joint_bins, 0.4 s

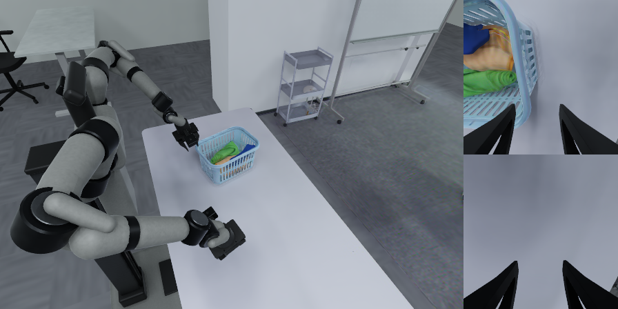R joints -62 106 -83 -125 -11 -1 -36, 298 -349 211, 28 9 -95, 94 19 30, 44. L joints -70 74 -89 -140 18 52 -25, 305 162 203, 23 -11 -97, -97 -11 -22, 45. Camera 151 -717 974, 27 68 -68, 93 -36 1

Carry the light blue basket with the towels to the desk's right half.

133 136 133 158 119 84 151 125 126 128 118 131 140 122 156 127
